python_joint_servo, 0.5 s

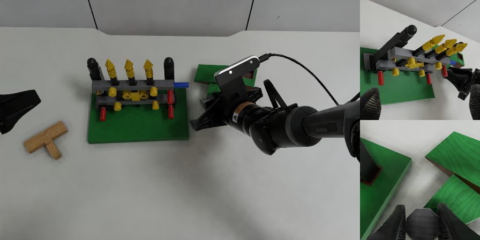R joints 27 117 -47 -4 -25 0, 399 -80 57, 65 40 -65, 51 -86 -2, 24. L joints 28 62 -25 -81 58 66, 275 237 250, 71 -55 -44, -16 -73 66, 69. Camera 11 -14 700, 47 0 -89, 1 -100 0
right.servo_j([0.478, 2.034, -0.814, -0.076, -0.441, 0.007])
right.gripper.move(0.024)
left.servo_j([0.496, 1.088, -0.433, -1.410, 1.010, 1.159])
left.gripper.move(0.069)

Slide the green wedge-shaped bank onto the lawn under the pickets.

right.servo_j([0.777, 1.809, -0.416, 0.209, -0.617, -0.049])
right.gripper.move(0.012)
left.gripper.move(0.070)
